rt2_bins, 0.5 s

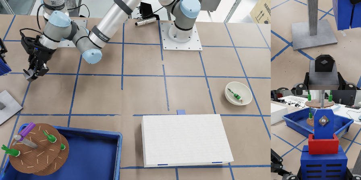R 414 -518 204, 72 53 -45, 60 -80 0, 63. L 382 -428 99, 43 -58 -69, -80 -60 0, 45. Camera 878 10 813, -50 6 -86, 2 100 6

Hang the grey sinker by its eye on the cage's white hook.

0 133 132 126 136 119 128 189 128 128 128 128 128 128 240
